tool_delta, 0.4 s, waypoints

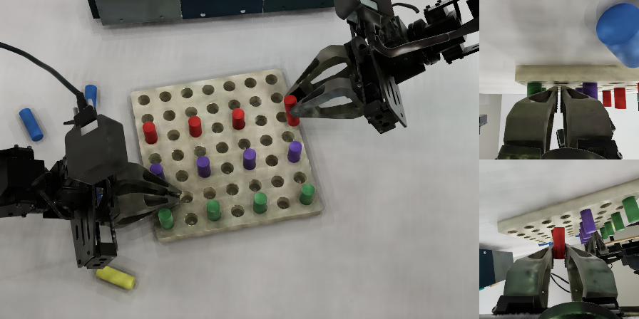R 65 641 365, -82 56 -14, 2 -21 -98, 12. L -77 675 266, 82 56 16, -19 0 98, 2. Camera 702, 0 91 42, 100 0 0

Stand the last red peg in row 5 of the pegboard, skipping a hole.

R503497502493496480488 L509498501500503498501
